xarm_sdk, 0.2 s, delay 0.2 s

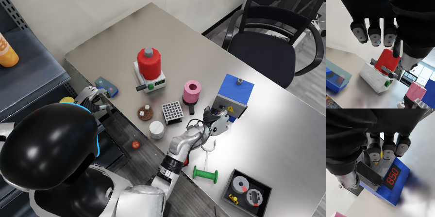R 381 -266 107, 90 34 -26, -35 94 1, 35, tips 10 -79 139, 11 -130 137, 15 -88 86, 26 -92 78, 38 -100 70. L 288 101 138, 32 -79 -52, 91 12 39, 19, tips 7 87 129, 6 123 129, 11 95 81, 26 99 78, 41 102 69. Camera 1 -184 781, 43 13 -89, 28 -96 0
right.set_servo_cartesian([380.5, -266.0, 106.6, 178.2, 75.1, -161.3])
right.set_gripper_position(337)
right.move_thumb(9.6, -78.7, 138.7)
right.move_index(10.5, -129.9, 136.5)
right.move_middle(14.9, -87.8, 85.6)
right.move_ring(26.3, -92.4, 77.9)
right.move_little(38.0, -100.1, 69.8)
left.set_servo_cartesian([288.4, 100.8, 138.1, 143.2, 49.6, 67.8])
left.set_gripper_position(177)
left.move_thumb(6.6, 87.3, 129.1)
left.move_index(6.4, 122.6, 128.7)
left.move_middle(11.1, 95.0, 81.1)
left.move_ring(26.1, 99.1, 77.7)
left.move_little(40.5, 102.4, 68.6)

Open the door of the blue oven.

right.set_servo_cartesian([380.6, -267.2, 106.3, 178.4, 75.0, -161.3])
right.set_gripper_position(87)
right.move_thumb(12.8, -86.1, 136.1)
right.move_index(12.8, -120.9, 134.2)
right.move_little(38.0, -100.1, 69.7)
left.set_servo_cartesian([288.3, 100.9, 137.9, 143.2, 49.7, 67.8])
left.set_gripper_position(199)
left.move_thumb(6.7, 87.7, 129.0)
left.move_index(6.5, 122.2, 128.5)
